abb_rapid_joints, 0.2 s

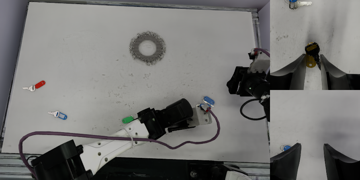R joints -13 84 56 -26 -8 -13, 351 -371 111, 61 0 -79, 3 -100 2, 41. L joints -63 116 80 -11 14 10, 207 -162 63, 10 -69 -72, -98 -18 4, 27. Camera 158 17 767, 22 0 -97, 4 -100 1
T_ROB_R: MoveAbsJ [-12.9,84.2,56.0,-25.7,-7.9,-12.8], vmax, fine, tool0;
T_ROB_R: g_MoveTo 40.7;
T_ROB_L: MoveAbsJ [-62.7,116.5,80.0,-10.7,14.3,9.9], vmax, fine, tool0;
T_ROB_L: g_MoveTo 26.8;

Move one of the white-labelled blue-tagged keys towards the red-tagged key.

T_ROB_R: MoveAbsJ [-12.6,85.3,57.0,-28.2,-8.4,-12.7], vmax, fine, tool0;
T_ROB_R: g_MoveTo 41.6;
T_ROB_L: MoveAbsJ [-66.7,121.4,87.3,-7.1,7.8,5.3], vmax, fine, tool0;
T_ROB_L: g_MoveTo 0.0;
